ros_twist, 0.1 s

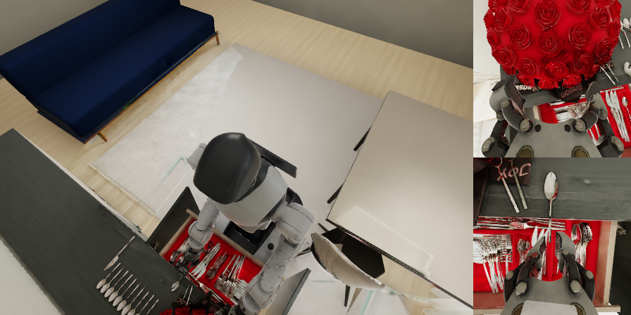R 380 -65 120, 60 6 -80, 10 -100 0, 18. L 459 247 238, 81 -12 -57, -15 -99 -2, 121. Camera 332 214 1398, -41 -33 -85, -62 79 0

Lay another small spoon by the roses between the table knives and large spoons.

right_twist: {linear: {x: 0.029, y: 0.004, z: -0.005}, angular: {x: 0.00, y: 0.00, z: 0.00}}
right_gripper: {position: 0.019}
left_twist: {linear: {x: 0.000, y: 0.000, z: 0.000}, angular: {x: 0.00, y: 0.00, z: 0.00}}
left_gripper: {position: 0.121}
